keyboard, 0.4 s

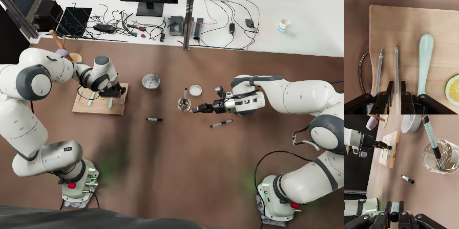R 136 1002 499, -89 45 5, 45 87 20, 14. L -344 1130 667, -1 100 0, -100 -1 -1, 15. Camera 1168, 1 90 43, 100 -1 0

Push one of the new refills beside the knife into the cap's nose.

R> x14 L> d1 r2 w1 x15
